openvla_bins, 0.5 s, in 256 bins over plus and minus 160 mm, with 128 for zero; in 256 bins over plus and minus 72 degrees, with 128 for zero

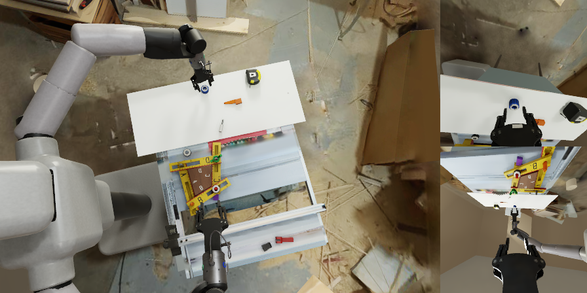R -27 175 811, -8 -76 65, -99 13 4, 41. L -66 -254 1164, 12 41 90, 90 -43 8, 45. Camera 1135, 0 -19 -98

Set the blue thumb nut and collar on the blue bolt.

128 128 128 128 128 128 149 129 132 141 128 128 128 159
